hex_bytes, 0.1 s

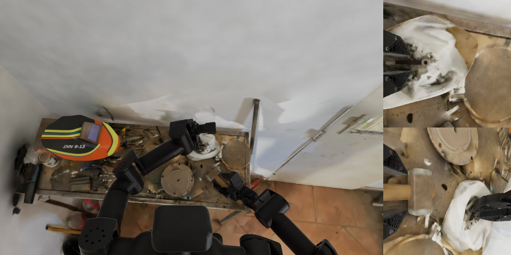R 158 1252 283, -47 72 51, 74 1 67, 54. L 56 1244 468, 27 96 1, 4 0 -100, 25. Camera 1282, 1 91 41, 100 -2 0

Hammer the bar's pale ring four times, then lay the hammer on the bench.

83B7F47838127F17F96787EA80675D7F67E97F7A7E
